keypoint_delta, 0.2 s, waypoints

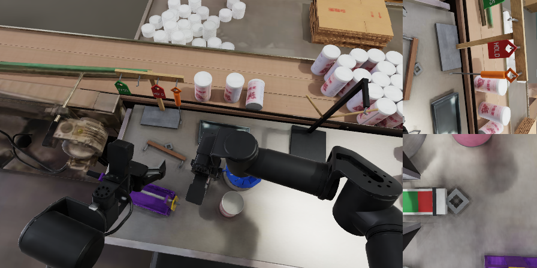R 16 754 204, 0 100 0, -95 0 31, 54. L -158 613 224, 23 58 78, 95 2 -30, 107. Camera 785, 0 90 43, 100 0 0

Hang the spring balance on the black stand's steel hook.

R500515500495500502504500499
